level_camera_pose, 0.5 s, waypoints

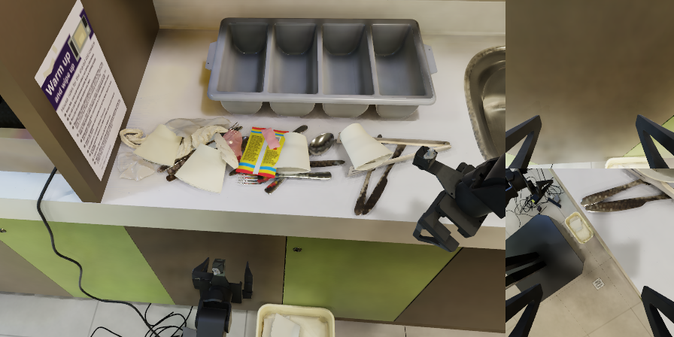R 283 636 330, -25 95 21, 66 1 75, 99. L -106 1007 393, 12 36 92, 99 0 -13, 99. Camera 1650, -3 83 56, 100 4 0
R571659333475595521566501575099 L474752348512536592599500487099

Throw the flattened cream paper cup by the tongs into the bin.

R557657368485595526586500550100
